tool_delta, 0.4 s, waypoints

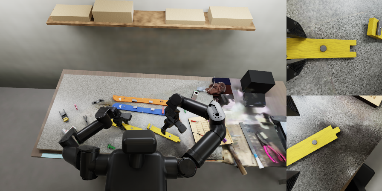R 198 1251 469, 4 99 -12, -82 -4 -57, 103. L -142 1326 532, 32 94 -10, -29 0 -96, 44. Camera 1344, 0 85 53, 100 0 0

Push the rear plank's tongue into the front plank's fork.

R470524533507488445500 L500500500500500500456
